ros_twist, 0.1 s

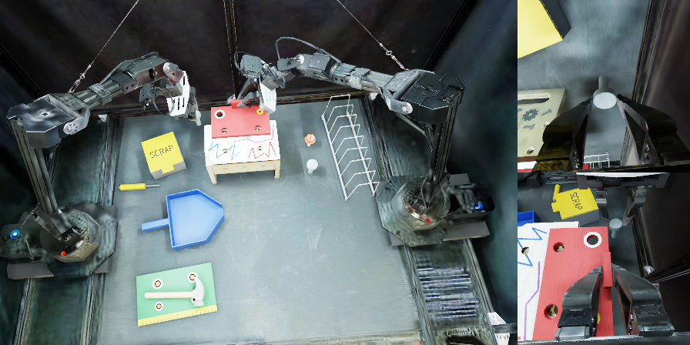R 320 -6 164, 1 79 -61, 100 -1 0, 10. L 353 136 83, 0 -18 -98, 100 0 0, 31. Camera -287 -20 983, 42 -2 -91, -9 -100 -2

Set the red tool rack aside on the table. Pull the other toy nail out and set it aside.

right_twist: {linear: {x: 0.000, y: 0.000, z: 0.000}, angular: {x: 0.00, y: 0.00, z: 0.00}}
right_gripper: {position: 0.000}
left_twist: {linear: {x: 0.003, y: 0.003, z: -0.033}, angular: {x: 0.00, y: 0.00, z: 0.00}}
left_gripper: {position: 0.000}
